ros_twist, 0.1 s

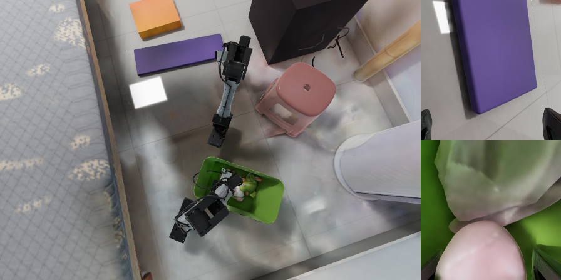R 128 -41 30, -1 -1 -100, 99 12 -1, 68. L -147 704 119, -66 32 -68, -31 71 63, 86. Camera 47 -11 1180, -7 18 -98, 93 36 0

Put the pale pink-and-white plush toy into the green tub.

right_twist: {linear: {x: 0.004, y: 0.007, z: 0.030}, angular: {x: 0.00, y: 0.00, z: 0.00}}
right_gripper: {position: 0.068}
left_twist: {linear: {x: 0.000, y: 0.000, z: 0.000}, angular: {x: 0.00, y: 0.00, z: 0.00}}
left_gripper: {position: 0.086}
